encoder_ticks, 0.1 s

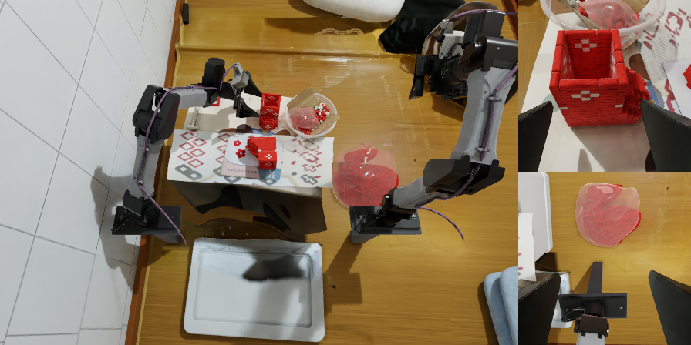R joints -12 85 110 -88 -6 -9, 271 -445 304, 46 1 -89, -1 -100 -2, 87. L joints -26 137 91 17 72 27, 413 25 66, -18 -97 -14, -98 18 1, 86. Camera -240 6 991, 38 2 -92, 0 -100 -2
1912,3017,3304,1047,1982,1941,87,1752,3610,3087,2245,2872,2353,86

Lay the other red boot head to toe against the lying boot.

1912,3017,3304,1047,1982,1941,87,1742,3617,3101,2256,2843,2334,87
